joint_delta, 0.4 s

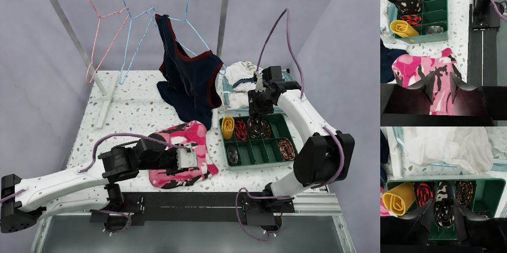R joints 5 92 76 -49 0 0, 353 -272 149, 43 4 -90, 10 -100 0, 40. L joints -66 55 43 -19 12 19, 111 13 202, 17 -85 -50, -98 -9 -17, 30. Camera -107 12 854, 48 0 -87, 0 -100 0

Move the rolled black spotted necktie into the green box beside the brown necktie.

R499527510493498500461 L500500500500500500499
